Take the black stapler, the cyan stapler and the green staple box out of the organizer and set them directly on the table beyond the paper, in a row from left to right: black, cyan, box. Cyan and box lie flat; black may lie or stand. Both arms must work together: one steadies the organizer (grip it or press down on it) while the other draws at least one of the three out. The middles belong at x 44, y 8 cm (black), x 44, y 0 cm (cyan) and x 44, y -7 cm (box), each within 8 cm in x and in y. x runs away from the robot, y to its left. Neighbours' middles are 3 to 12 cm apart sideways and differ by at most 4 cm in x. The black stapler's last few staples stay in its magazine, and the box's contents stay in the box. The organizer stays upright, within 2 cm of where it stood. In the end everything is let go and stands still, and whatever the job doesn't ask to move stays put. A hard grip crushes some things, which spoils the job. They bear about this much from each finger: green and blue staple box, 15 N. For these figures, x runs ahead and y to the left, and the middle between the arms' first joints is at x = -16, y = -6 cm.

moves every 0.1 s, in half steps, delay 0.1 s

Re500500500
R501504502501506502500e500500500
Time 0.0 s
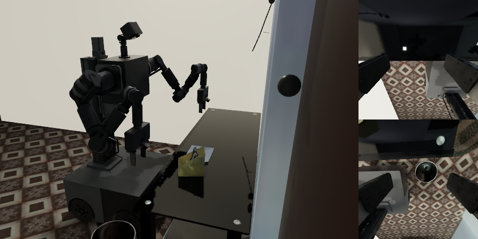C520 R452659530497600499464498407086e411630515 L543659715498600500468499405086e510629747

R503504503500510500500e501500502
R508504505500512500500e503500501
R512506508502518499500e505500502
R514506508502522499500e506500504
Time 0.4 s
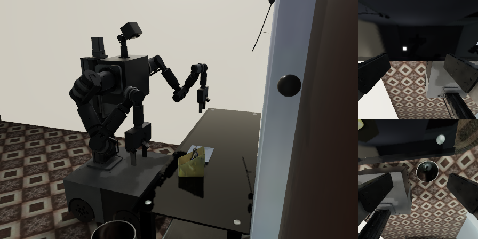C520 R453659531497600499457498410086e412630515 L543659715498600500468499405086e510629747

R514506510502524499500e508500504
R517506513502526499500e508500505
R519506512501530497500e510500505
R522506513501534497500e510498505
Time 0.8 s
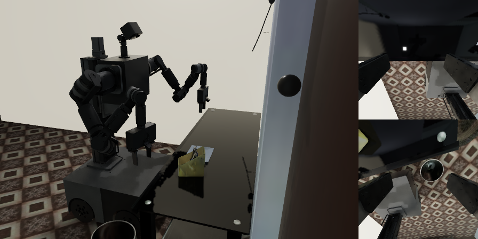C520 R457660533498600501440500420086e414630516 L543659715498600500468499405086e510629747

R525506514502536499500e513498506
R525508514502538499500e514498508
R527508516502540499500e514498508
R528508517501542497500e514498508
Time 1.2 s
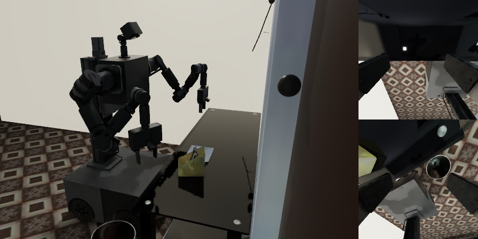C520 R462661536500600502420501440086e416630518 L543659715498600500468499405086e510629747

R530508519501544497500e514498508
R530508519502546499500e516498509
R532508518504548499500e516498509
R532508518503548497500e514498510
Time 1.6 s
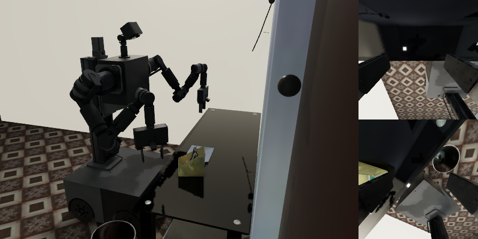C520 R469662540503600503404503471086e420630520 L543659715498600500468499405086e510629747

R532508518503548497500e514498510
R530508519504548499500e516496509
R533508520504550499500e517496511
R535508519504550499500e517496511
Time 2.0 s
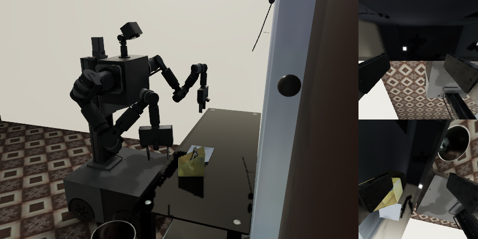C520 R475663543505600504400505504086e422629521 L543659715498600500468499405086e510629747

R533508520504550499500e517496511
R532508518503550497500e514496510
R532508518503550497500e514496510
R532508516504548499500e514496510
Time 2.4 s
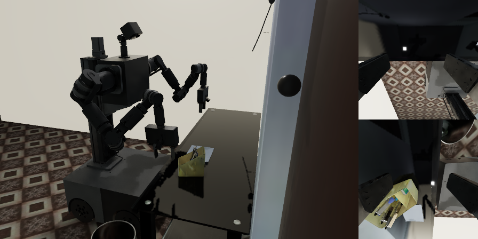C520 R483665548509600503411507546086e426628524 L543659715498600500468499405086e510629747

R532508516506546498500e515496512
R530506517505546496500e512496510
R530506517505546496500e512496510
R529506515506544498500e514496510
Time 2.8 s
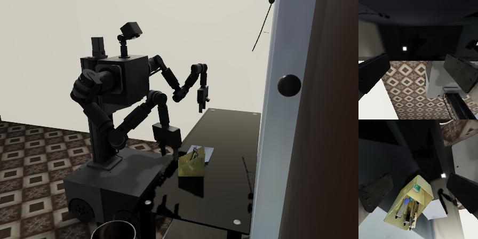C520 R490666551513599503434506575086e429627526 L543659715498600500468499405086e510629747

R526506514506542498500e512496510
R526506514503540497500e512496510
R524506513503536497500e512496508
R524506513505534496500e509496507
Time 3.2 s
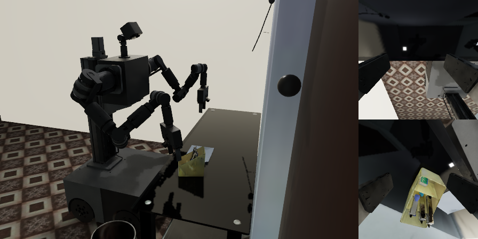C520 R496667554516599502460505592086e432626528 L543659715498600500468499405086e510629747

R521504511506532498500e509496507
R519504510504530499500e509496507
R516504509503528497500e507498506
R515504507503524497500e504498505
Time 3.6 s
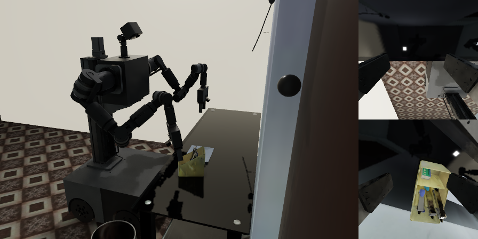C520 R501667557519598501484502599086e434625530 L543659715498600500468499405086e510629747

R513504506504520499500e504498505
R510504505504518499500e504498505
R508504504502514499500e503500503
R505504502502510499500e503500501
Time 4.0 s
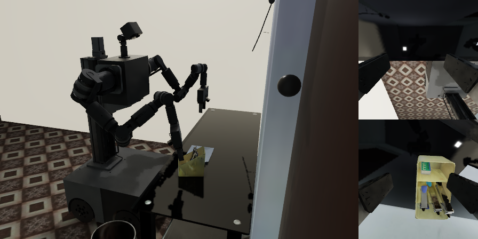C520 R503667558520598501498500600086e435625531 L543659715498600500468499405086e510629747

R503502501e500500500
Re500500500
hold
hold
